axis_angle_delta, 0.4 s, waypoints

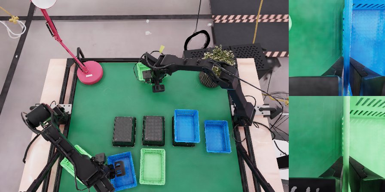R 228 -15 38, 19 27 -94, 96 15 24, 3. L -263 175 39, 5 -23 -97, 23 -95 23, 3. Camera -310 -11 1049, 40 4 -92, 2 -100 -3

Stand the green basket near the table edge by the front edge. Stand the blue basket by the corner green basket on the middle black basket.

right position: -6.4 -3.0 7.1; rotation: -0.01 0.01 1.00 11.0; gripper: 0.0
left position: 7.6 0.3 6.9; rotation: -0.02 -0.05 -1.00 5.7; gripper: 0.0
